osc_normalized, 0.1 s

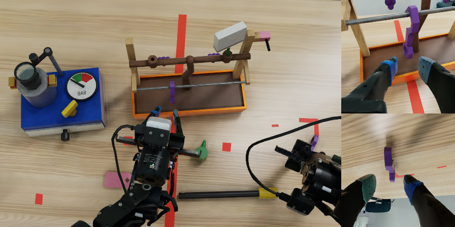R 280 -299 40, 46 -18 -87, 36 93 0, 33. L 340 9 95, 96 -13 -25, -14 -99 0, 27. Camera 54 -15 910, 33 2 -94, 6 -100 0

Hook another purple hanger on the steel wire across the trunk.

[0.016, -0.011, -0.045, -0.002, -0.003, 0.000, 0.32, 0.000, 0.000, 0.000, 0.000, 0.000, 0.000, 0.41]
